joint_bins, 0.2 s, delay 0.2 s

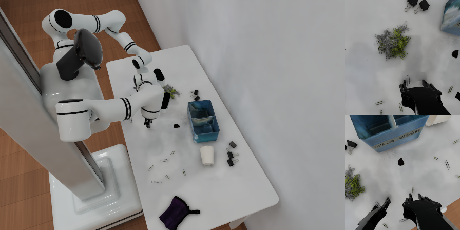R joints 80 113 -154 -68 73 69 118, 250 2 52, 0 0 -100, -49 -87 0, 27. L joints -54 -93 156 78 -66 -58 -67, 283 142 15, 0 -5 -100, 3 -100 5, 62. Camera 129 -678 1088, 20 54 -82, 94 -34 0

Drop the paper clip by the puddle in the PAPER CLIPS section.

125 131 126 134 127 125 125 111 128 128 128 128 128 128 128 255
